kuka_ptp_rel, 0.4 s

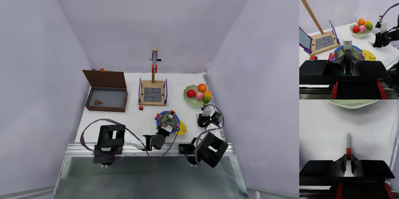R joints -38 64 19 -12 -26 -32, 208 -399 22, 64 3 -76, 4 -100 0, 16. L joints -90 105 47 54 -61 -1, 153 -117 164, 88 -48 -4, -48 -88 -1, 18. Camera -132 25 973, 50 -2 -87, -1 -100 2

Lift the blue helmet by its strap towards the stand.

R: PTP_REL {A1 0.19, A2 0.07, A3 -0.03, A4 0.00, A5 -0.02, A6 0.06}
R: GRIP(0.0)
L: PTP_REL {A1 -0.12, A2 0.20, A3 0.00, A4 0.95, A5 -0.69, A6 0.10}
L: GRIP(0.0)
